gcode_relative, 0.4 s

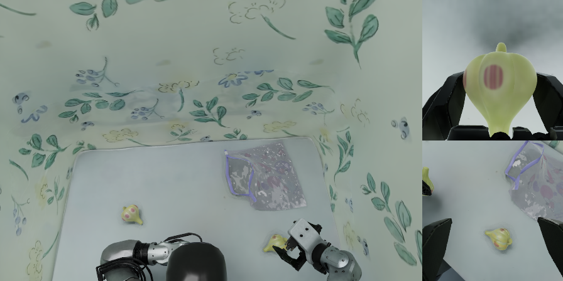R 160 -215 263, 53 47 -71, 66 -75 0, 82. L 137 21 74, 1 -20 -98, 7 98 -20, 56. Camera 17 -23 1070, 48 -1 -88, -4 -100 -2

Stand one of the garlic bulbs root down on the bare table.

T2 G91 G1 X2.2 Y2.1 Z-7.5 A5.0 B-4.1 C-2.0 S51.3
